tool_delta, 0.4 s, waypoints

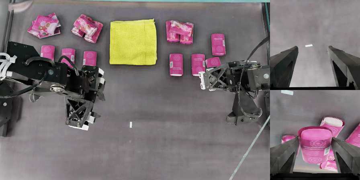R 238 731 261, -10 92 38, -98 -1 -21, 41. L -97 710 157, 24 97 -6, 23 0 97, 38. Camera 806, 0 96 28, 100 0 0

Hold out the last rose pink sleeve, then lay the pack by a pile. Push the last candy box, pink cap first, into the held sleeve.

R512465545512499524489 L568427478502501509510
